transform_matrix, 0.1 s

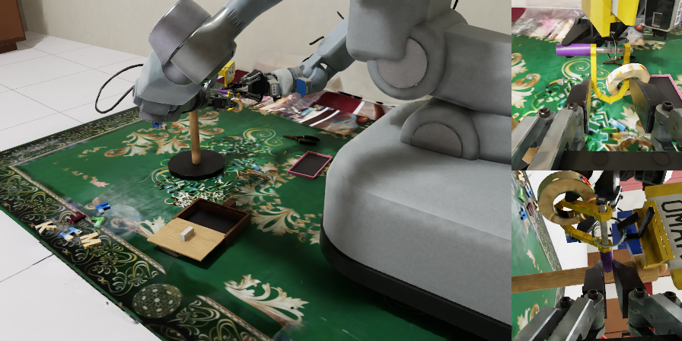R 467 -14 241, 43 90 3, 4 -6 100, 10. L 429 17 222, 6 -92 -37, -100 -7 1, 35. Camera -365 993 696, 51 -71 -48, -81 -58 -1
right matrix: -0.903 0.045 0.428 0.467 0.425 -0.058 0.903 -0.014 0.065 0.997 0.033 0.241; gripper: 0.010
left matrix: 0.033 -0.998 0.062 0.429 -0.373 -0.070 -0.925 0.017 0.927 0.007 -0.375 0.222; gripper: 0.035

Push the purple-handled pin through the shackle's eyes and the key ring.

right matrix: -0.902 0.048 0.428 0.466 0.426 -0.060 0.903 -0.014 0.069 0.997 0.034 0.240; gripper: 0.026
left matrix: 0.033 -0.998 0.062 0.430 -0.373 -0.070 -0.925 0.017 0.927 0.007 -0.375 0.222; gripper: 0.000
